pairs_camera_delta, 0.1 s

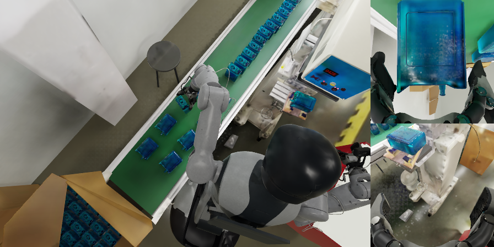R 836 104 1056, -6 -86 50, 100 -7 1, 121. L -5 -131 1247, -44 53 72, 58 79 -22, 106. Camera 1290, 0 -24 -97

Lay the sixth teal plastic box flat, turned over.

L: position x=-11 y=+2 z=-5 rotation rx=+6.0 ry=+7.1 rz=-4.8 grip=-41
